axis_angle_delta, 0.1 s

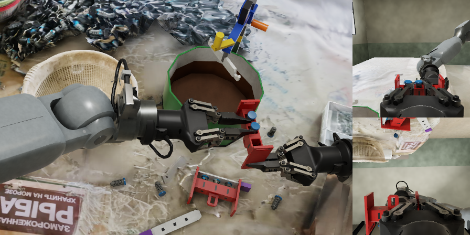R 345 -64 202, -4 100 0, -100 -4 0, 5. L 394 -53 248, 4 -99 -11, -100 -4 0, 22. Camera 9 197 851, 55 -17 -82, -9 -99 14

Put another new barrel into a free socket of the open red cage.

right position: 0.0 0.0 0.0; gripper: 0.0
left position: 0.0 0.6 0.3; gripper: 2.1
